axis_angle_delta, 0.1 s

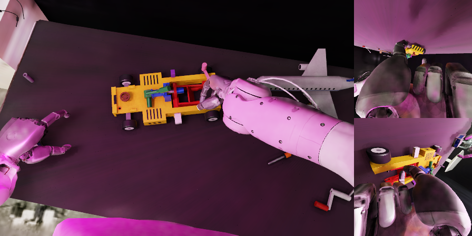R 502 -22 73, -22 42 -88, -91 25 34, 4, tips -41 -90 193, -41 -100 192, -26 -78 97, -6 -81 91, 13 -87 80. L 353 337 90, 37 -33 -87, 92 21 32, 73, tips -59 57 195, -61 144 195, -28 80 95, -8 83 91, 11 89 80. Camera 220 2 802, 30 5 -95, 16 -99 0

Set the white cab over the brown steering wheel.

right position: 0.0 0.0 0.0; rotation: 0.23 -0.89 0.40 0.1; gripper: 0.4
left position: -2.5 4.3 -0.9; rotation: -0.42 0.35 0.84 14.2; gripper: 8.0; thumb: -0.1 -0.3 0.0; index: -0.2 0.4 0.0; middle: 0.0 0.0 0.0; ring: 0.0 0.0 0.0
